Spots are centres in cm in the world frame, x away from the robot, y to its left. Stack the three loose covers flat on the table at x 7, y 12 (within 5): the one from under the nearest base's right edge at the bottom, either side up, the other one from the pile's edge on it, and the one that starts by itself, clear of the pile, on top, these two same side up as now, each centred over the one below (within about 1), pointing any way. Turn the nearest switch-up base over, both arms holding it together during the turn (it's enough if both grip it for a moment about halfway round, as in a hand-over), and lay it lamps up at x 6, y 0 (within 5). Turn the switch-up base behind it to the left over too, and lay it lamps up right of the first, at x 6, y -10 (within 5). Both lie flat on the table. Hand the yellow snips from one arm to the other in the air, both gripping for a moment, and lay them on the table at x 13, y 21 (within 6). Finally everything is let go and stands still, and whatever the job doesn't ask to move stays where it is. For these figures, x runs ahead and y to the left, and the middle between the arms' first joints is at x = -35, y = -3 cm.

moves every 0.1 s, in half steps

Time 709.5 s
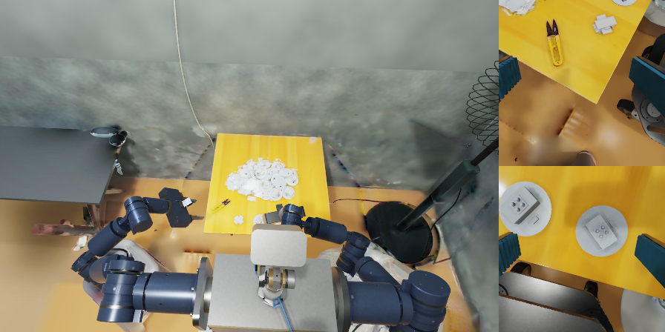C556 R538808385493595529598501521084e603762342 L450789388556577530546501411080e361761323

R619460470492502498500
R615460470494500498500
R609462473494500496500
R587468480
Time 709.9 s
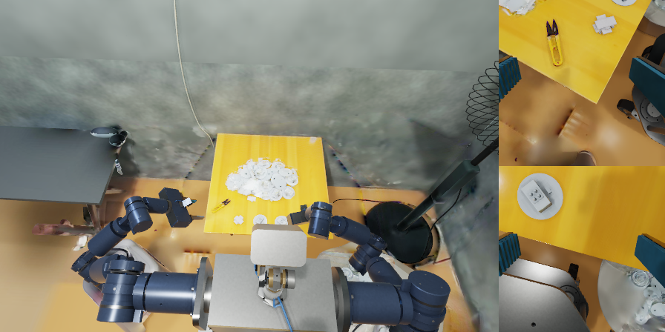C556 R561799379494597524598500521084e618764342 L450789388556577530546501411080e361761323

R565478485496500500500
R534490490
R510498498e512494505
Re506492506
